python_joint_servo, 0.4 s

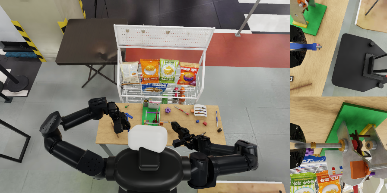R joints 135 -101 -77 -126 10 22 -26, 387 -203 76, 77 47 -43, 49 -3 87, 11. L joints -90 65 -102 -122 -3 -21 -66, 309 132 180, -11 -30 -95, -23 94 -27, 12. Camera -112 20 1347, 50 -1 -86, 0 -100 1
right.servo_j([2.357, -1.755, -1.351, -2.200, 0.173, 0.390, -0.449])
right.gripper.move(0.011)
left.servo_j([-1.575, 1.137, -1.777, -2.127, -0.052, -0.365, -1.160])
left.gripper.move(0.012)

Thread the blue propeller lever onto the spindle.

right.gripper.move(0.000)
left.servo_j([-1.585, 1.183, -1.729, -2.008, 0.231, -0.429, -1.124])
left.gripper.move(0.000)
